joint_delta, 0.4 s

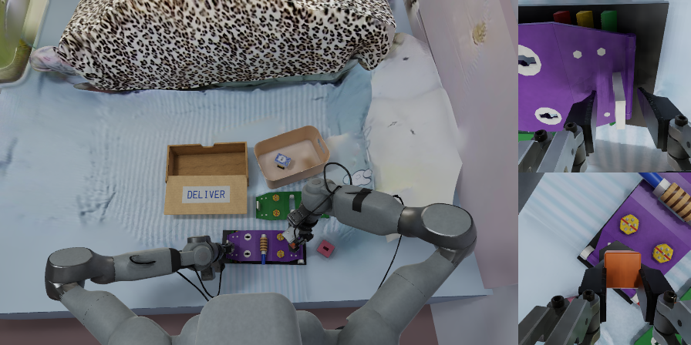R joints 38 43 -95 106 24 -10 -61, 334 -144 160, -21 16 -96, 79 60 -7, 24. L joints -2 -40 81 -114 58 -2 44, 361 99 33, 32 -26 -91, 5 97 -25, 34. Camera 55 -22 1418, 40 -1 -91, -3 -100 -1

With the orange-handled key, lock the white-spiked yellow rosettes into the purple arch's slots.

R483621534467527470483476 L500500500500500500500466
